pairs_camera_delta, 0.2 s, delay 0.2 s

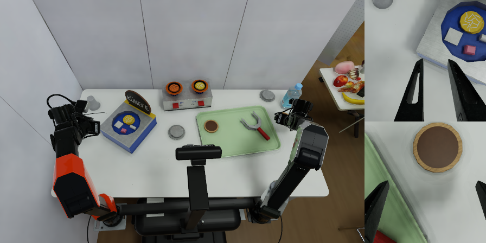R 507 -2 1063, 21 -8 97, 93 31 -18, 92. L -362 8 887, 7 -22 97, 99 10 -5, 26. Camera 955, 1 -53 -85

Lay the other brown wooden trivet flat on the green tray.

R: position x=+11 y=-5 z=+7 rotation rx=+0.9 ry=+0.9 rz=+0.6 grip=+1 | L: position x=+0 y=+0 z=+0 rotation rx=+0.0 ry=+0.1 rz=+0.0 grip=+1
